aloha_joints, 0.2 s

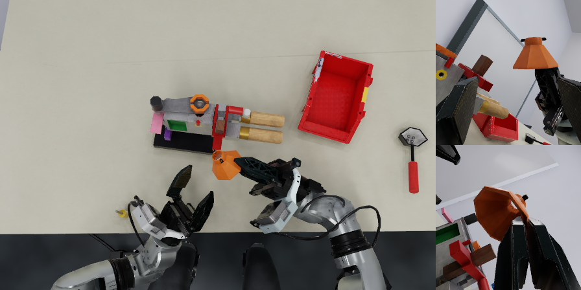R joints -27 -45 24 9 -27 -61 -19, 274 -30 206, 21 87 45, 11 -48 87, 3. L joints -23 40 -74 -6 -46 -71 13, 244 37 155, 73 -39 56, -67 -58 46, 70. Camera 137 -6 823, 26 2 -97, 8 -100 0
[-0.403, 0.697, -1.296, -0.105, -0.808, -1.235, 0.219, 0.85, -0.479, -0.783, 0.416, 0.159, -0.470, -1.059, -0.340, 0.04]

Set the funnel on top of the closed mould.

[-0.399, 0.695, -1.292, -0.106, -0.812, -1.234, 0.213, 0.86, -0.502, -0.712, 0.444, 0.182, -0.503, -1.045, -0.354, 0.00]
